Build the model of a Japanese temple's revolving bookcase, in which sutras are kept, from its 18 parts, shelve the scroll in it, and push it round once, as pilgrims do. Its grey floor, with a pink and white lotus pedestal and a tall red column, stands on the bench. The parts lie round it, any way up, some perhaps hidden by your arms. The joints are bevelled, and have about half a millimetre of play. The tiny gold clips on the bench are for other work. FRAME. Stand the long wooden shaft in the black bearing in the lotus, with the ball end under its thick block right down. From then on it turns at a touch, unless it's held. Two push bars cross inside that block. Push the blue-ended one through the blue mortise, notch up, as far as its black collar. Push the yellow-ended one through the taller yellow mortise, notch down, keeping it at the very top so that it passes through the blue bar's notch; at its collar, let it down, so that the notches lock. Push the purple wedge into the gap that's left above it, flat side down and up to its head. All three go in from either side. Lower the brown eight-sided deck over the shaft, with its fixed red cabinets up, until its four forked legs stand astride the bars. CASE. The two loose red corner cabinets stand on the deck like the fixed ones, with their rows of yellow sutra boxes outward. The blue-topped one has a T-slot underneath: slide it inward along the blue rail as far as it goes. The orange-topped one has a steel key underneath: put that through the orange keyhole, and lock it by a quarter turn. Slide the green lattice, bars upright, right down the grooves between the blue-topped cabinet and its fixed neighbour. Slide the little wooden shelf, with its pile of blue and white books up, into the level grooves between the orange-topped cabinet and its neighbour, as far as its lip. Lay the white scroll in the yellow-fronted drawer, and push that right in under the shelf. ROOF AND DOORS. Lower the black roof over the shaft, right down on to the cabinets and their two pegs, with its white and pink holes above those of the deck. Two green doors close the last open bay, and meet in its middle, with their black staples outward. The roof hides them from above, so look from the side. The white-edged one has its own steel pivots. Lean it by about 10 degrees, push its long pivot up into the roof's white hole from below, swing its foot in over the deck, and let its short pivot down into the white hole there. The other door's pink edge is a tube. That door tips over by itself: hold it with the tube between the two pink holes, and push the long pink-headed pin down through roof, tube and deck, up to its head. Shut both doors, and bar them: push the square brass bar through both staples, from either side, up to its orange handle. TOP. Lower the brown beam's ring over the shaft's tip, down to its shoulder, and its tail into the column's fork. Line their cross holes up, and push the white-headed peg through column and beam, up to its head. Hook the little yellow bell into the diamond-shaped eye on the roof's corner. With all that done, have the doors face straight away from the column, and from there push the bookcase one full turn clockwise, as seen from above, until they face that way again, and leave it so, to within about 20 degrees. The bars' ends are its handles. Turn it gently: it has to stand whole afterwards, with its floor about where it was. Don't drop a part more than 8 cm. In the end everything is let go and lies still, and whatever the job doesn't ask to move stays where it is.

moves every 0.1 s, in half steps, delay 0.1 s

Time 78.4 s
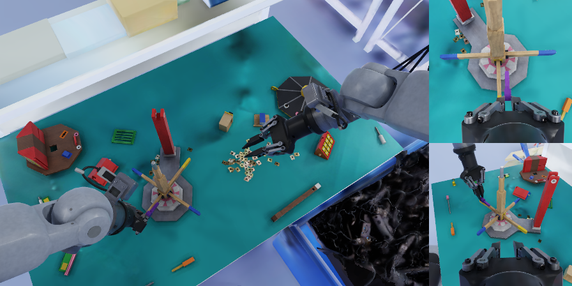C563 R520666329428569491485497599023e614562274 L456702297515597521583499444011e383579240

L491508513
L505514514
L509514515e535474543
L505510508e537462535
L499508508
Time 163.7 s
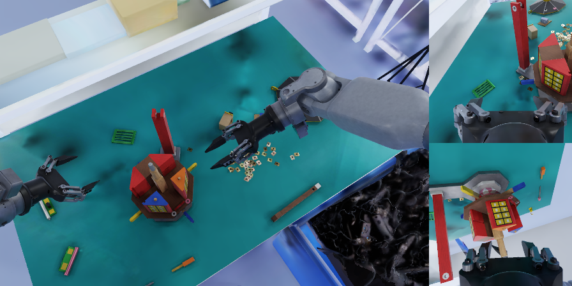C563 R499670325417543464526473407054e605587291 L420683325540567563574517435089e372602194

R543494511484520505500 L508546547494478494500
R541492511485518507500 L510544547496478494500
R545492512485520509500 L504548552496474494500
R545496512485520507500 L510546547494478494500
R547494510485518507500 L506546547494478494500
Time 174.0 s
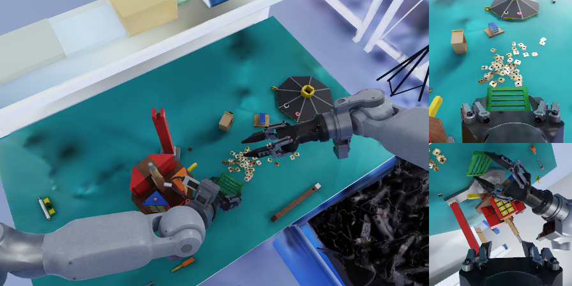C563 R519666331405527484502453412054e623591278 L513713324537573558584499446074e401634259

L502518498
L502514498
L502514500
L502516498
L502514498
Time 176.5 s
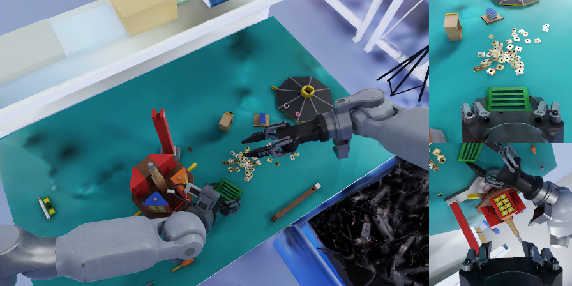C563 R519666331405527484502453412054e623591278 L513724324538573558584499446074e403639259

L500500500498500500514
L500500500498500500507
L498498502500500500505
hold
hold
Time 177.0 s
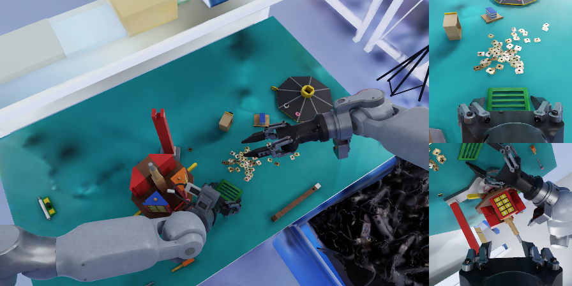C563 R519666331405527484502453412054e623591278 L513724324538573557584499446081e403638259

hold
L504490506
L507480511
L516454523
L523436534
L518452528
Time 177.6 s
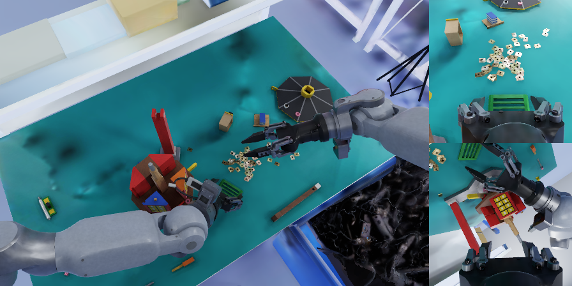C563 R519666331405527484502453412054e623591278 L515719326537574556584499446081e404637260

L507480511
L498502498
L498504498
L498504498
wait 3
L524466480498506494500
L547432460499512488500
L556406446499516484500
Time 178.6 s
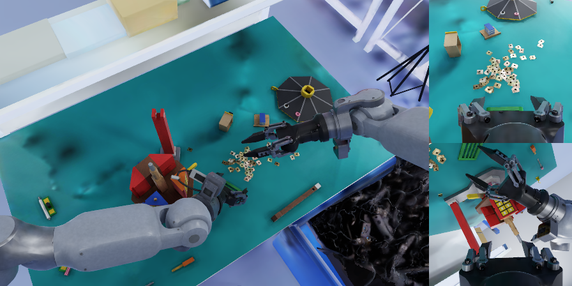C563 R519666331405527484502453412054e623591278 L519712326541573555583496444081e404634262

L547408436495516484500
L530414424491514483500
L517418417489514483500
L498438422487510485500
L485452433487506489500e457458466
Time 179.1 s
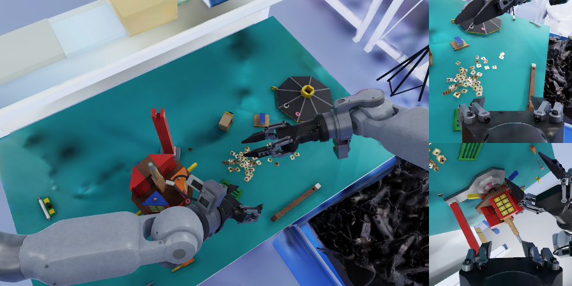C563 R519666331405527484502453412054e623591278 L526692308556570544574481436081e396628258

L479464436485504491500e457456464
L487474463493504493500
L477484464491500493500
L464486453483498493500
L456482444479496490500
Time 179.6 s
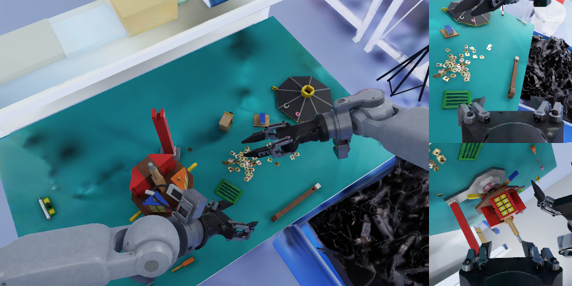C563 R519666331405527484502453412054e623591278 L521686295562571534571467438081e387621249

L474486470489498493500
L470490472489494493500e473470456
L457490460481490490500e465464435
L453492460481490490500
L453490464481488488500
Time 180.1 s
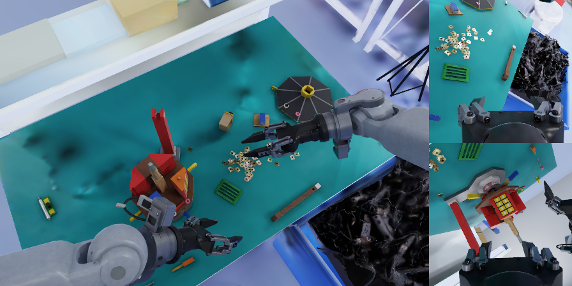C563 R519666331405527484502453412054e623591278 L511684285566571527572453449081e378614233

L445490462477484486500
L458494473483488491500
L458494477483486491500
L450488472479480486500
L436488475479474484500
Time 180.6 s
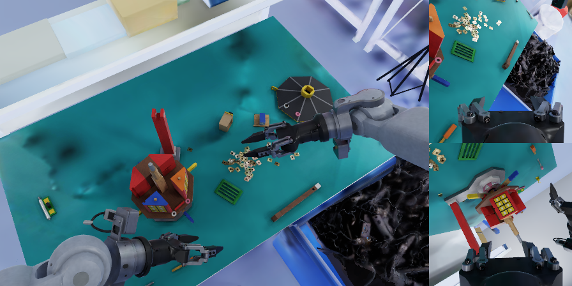C563 R519666331405527484502453412054e623591278 L499682277570568523571438468081e373608213

L440486475479474482500
L437486481479472482500
L437484485481470482500
L435484491485468485500
L432484493485468485500
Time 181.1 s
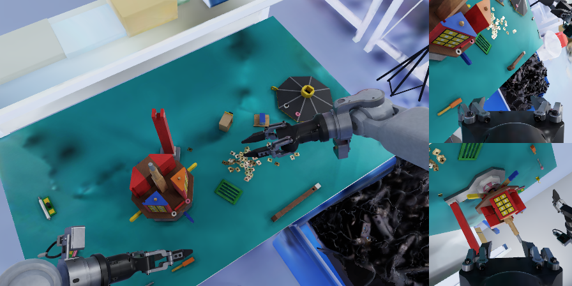C563 R519666331405527484502453412054e623591278 L483678272573561530565424497081e373598186

L432480493487468483500
L428480496489468485500
L452490496495480492500
L454488498497480492500
L442482497495474490500
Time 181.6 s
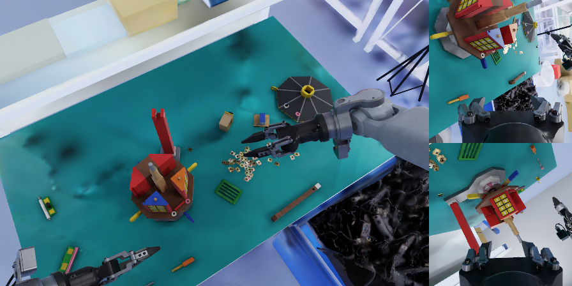C563 R519666331405527484502453412054e623591278 L468673271572555542553417518081e381589166

L446486498497478492500e529456460
L448484498499478492500e531450468
L442484495496476494500
L440484497496476494500
L454484496500482494500
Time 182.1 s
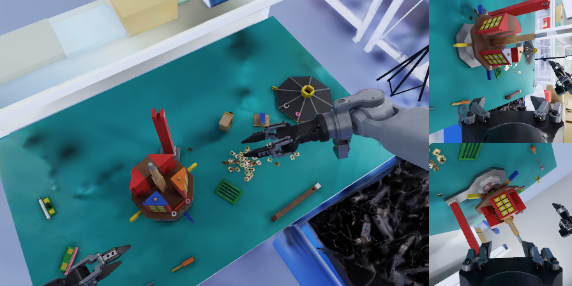C563 R519666331405527484502453412054e623591278 L455669270566551555541414531081e389579156

L464490497500486496500e521462490
L470492498500488498500e514458501
L476494496498492498500
L480494498500492498500
L484494501500494498500
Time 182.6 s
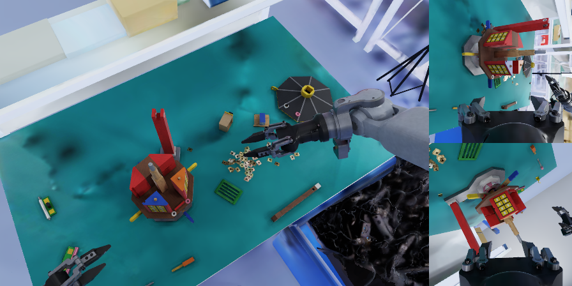C563 R519666331405527484502453412054e623591278 L447666269561549562534413536081e394572152

L486494499500494498500e505474508
L488494499e505468514
L488498497500496500500
L486496501
L490496501500496500500
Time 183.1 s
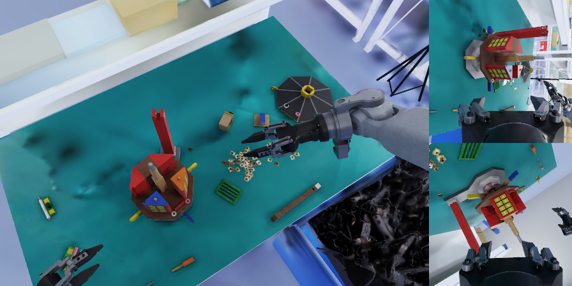C563 R519666331405527484502453412054e623591278 L444665269559549564532413537081e395568153

L494498502e501484510
Le499486512
hold
hold
L502496502
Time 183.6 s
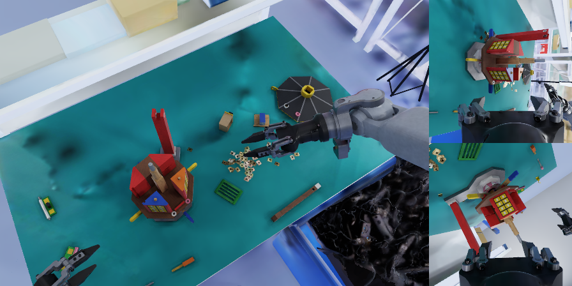C563 R519666331405527484502453412054e623591278 L442665269558549565531413538081e396566154

hold
hold
hold
hold
R500524494503504484511
R503546486504508470511
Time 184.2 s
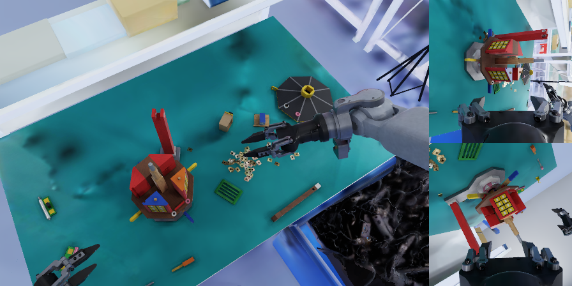C563 R519667331406529485500453412055e623590277 L443665269558549565531413537081e396566154

R504550476505510464509
R502552476505510464500
R500550474505508466500
R502552474505508464500
R502552474505508464500
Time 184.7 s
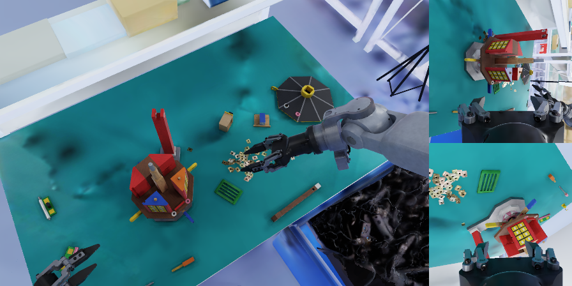C563 R520681328419558495477461411065e625582274 L443665269558549565531413537081e396566154

R498550472505506464500
R500554472505508464500
R498552474505508464500
R498552472505508464500
R498552474505508464500
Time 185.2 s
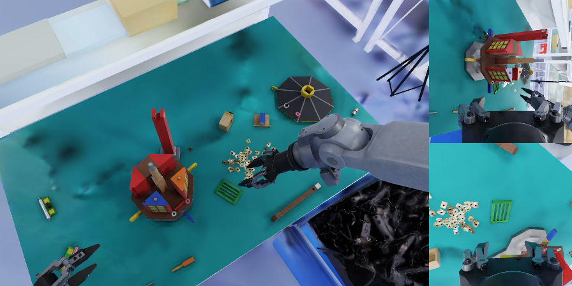C563 R521696323442582506459477412065e620576276 L443665269558549565531413537081e396566154

R498530480502504480500
R497528482501502484500
R505534490504506478500
R498534480502504478500e451492532
R495518488501502488500
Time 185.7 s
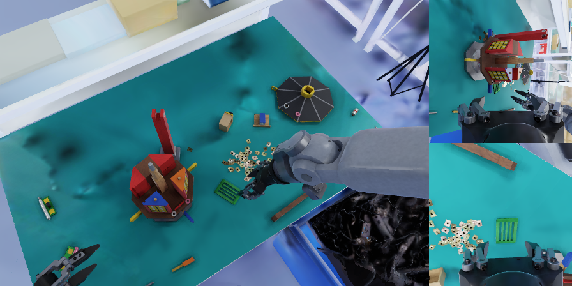C563 R522705320462592511450490414065e611574283 L443665269558549565531413537081e396566154

R499516490501502490500
R505518492501504488500
R501518490501502488500
R498514494501500492500
R498512494501500492500
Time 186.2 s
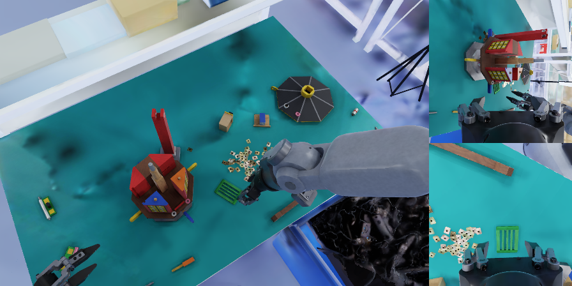C563 R522709318471595513447496415065e603573287 L443665269558549565531413537081e396566154

R500512494501502492500
R498512494501502492500
R500512494501502492500
R498506496
R498502498
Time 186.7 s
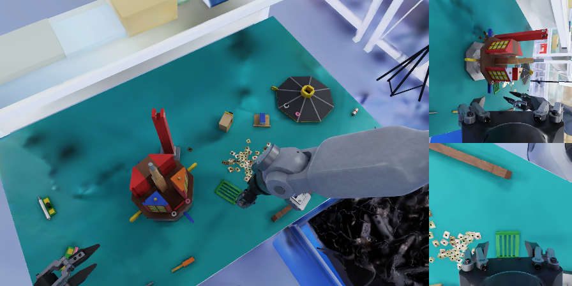C563 R522712317478597515446500416065e599574290 L443665269558549565531413537081e396566154

hold
hold
R496524502
R490546503
R490554503
R491550507
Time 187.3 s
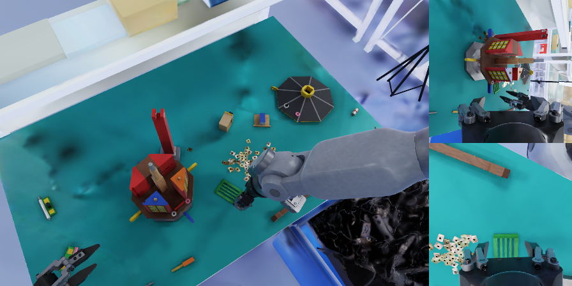C563 R521718317478597514446500416065e596577293 L443665269558549565531413537081e396566154

R493536507
R498526506
R498514506
R500508504
R500502506500500502460
